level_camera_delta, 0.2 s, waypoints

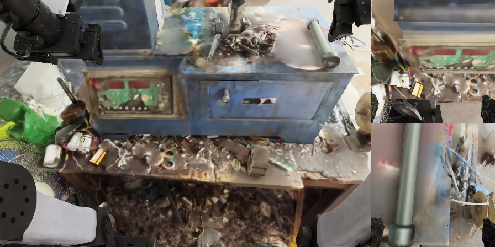R 314 250 421, 3 87 49, 100 0 -5, 88. L -227 257 396, 3 88 48, 100 1 -8, 94. Camera 564, -4 76 65, 100 5 0

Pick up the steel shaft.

R485497528504508500499
